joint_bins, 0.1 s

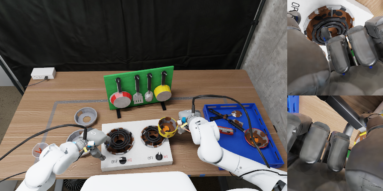R joints -42 -63 -38 -145 -57 -56 61, 459 -198 143, -2 -5 -100, -94 33 0, 15, tips -59 -151 230, -56 -174 230, -30 -144 134, -9 -147 130, 10 -154 122. L joints 85 53 -6 -144 46 1 -44, 364 157 125, 0 0 -100, 98 -19 0, 42, tips -64 142 225, -63 195 226, -30 153 127, -9 155 123, 10 161 115. Camera -88 3 1013, 66 -3 -75, -4 -100 0

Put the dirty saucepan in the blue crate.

116 123 140 130 136 120 120 0 128 128 128 128 128 128 128 128 128 128 128 128 128 128 128 128 128 128 128 128 128 128 120 128 128 128 128 128 128 128 128 128 128 128 128 128 128 128
